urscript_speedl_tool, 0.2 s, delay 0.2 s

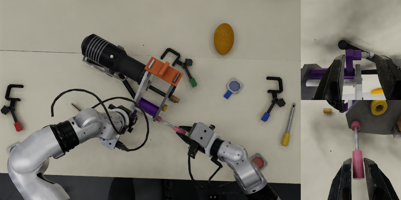R 87 766 104, -75 49 44, 50 0 86, 12. L -64 771 156, 21 91 35, -86 -1 52, 36. Camera 840, 0 97 25, 100 0 0

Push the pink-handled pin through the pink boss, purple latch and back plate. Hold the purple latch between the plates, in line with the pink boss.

speedl(in_tool([0.011, 0.000, 0.020, 0.00, 0.00, 0.00]), a=5) # right
rq_move(255) # right
speedl(in_tool([0.000, 0.000, 0.000, 0.00, 0.00, 0.00]), a=5) # left
rq_move(152) # left
